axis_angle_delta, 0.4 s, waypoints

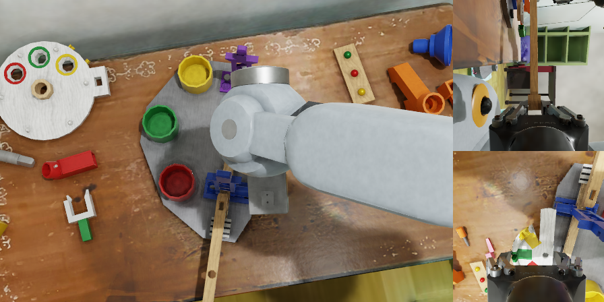R 516 -66 66, 23 -13 -96, -1 99 -14, 75. L 205 49 59, 13 -99 0, 1 0 100, 22. Camera 308 -7 864, 23 2 -97, 0 -100 -2

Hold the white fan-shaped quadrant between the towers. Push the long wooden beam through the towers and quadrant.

right position: 0.7 0.8 0.3; rotation: -0.03 -0.17 -0.98 8.5; gripper: 3.5
left position: -0.2 0.0 -0.2; rotation: 0.57 0.08 -0.82 0.6; gripper: 0.0
